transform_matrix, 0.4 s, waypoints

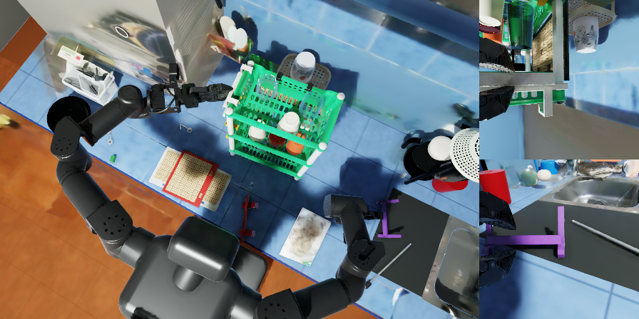R 507 -540 68, 31 -74 -60, -23 55 -80, 30. L 577 190 434, 57 -82 0, -1 0 100, 20. Camera 124 -81 1435, 24 12 -96, 46 -89 0
right matrix: -0.921 -0.235 0.311 0.507 -0.390 0.555 -0.735 -0.540 0.000 -0.798 -0.602 0.068; gripper: 0.030
left matrix: 0.819 -0.011 0.573 0.577 0.573 -0.004 -0.819 0.190 0.011 1.000 0.003 0.434; gripper: 0.020

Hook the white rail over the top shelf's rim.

right matrix: -0.921 -0.235 0.311 0.507 -0.390 0.554 -0.735 -0.540 0.000 -0.798 -0.602 0.068; gripper: 0.031
left matrix: 0.822 -0.007 0.569 0.576 0.569 -0.003 -0.822 0.187 0.008 1.000 0.001 0.417; gripper: 0.000
